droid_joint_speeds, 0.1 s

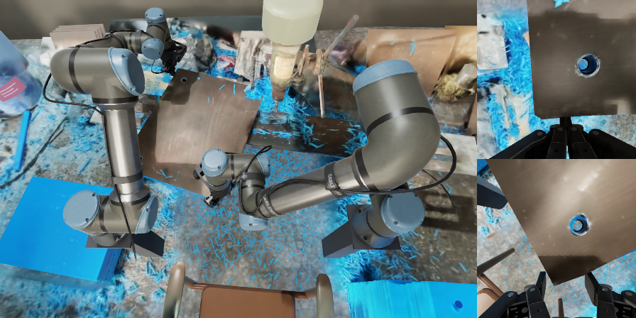R joints 3 -113 -113 -45 91 47, 103 72 18, 1 0 -100, 71 -70 0, 55. L joints -91 -133 -77 -59 91 108, 733 336 19, 0 0 -100, -94 33 0, 1. Camera -228 -15 1005, 45 2 -89, 1 -100 -2

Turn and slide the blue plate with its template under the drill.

[0.02, -0.01, 0.03, -0.03, 0.00, 0.08, 0.37, -0.05, -0.02, 0.05, -0.03, 0.01, 0.04, 1.00]
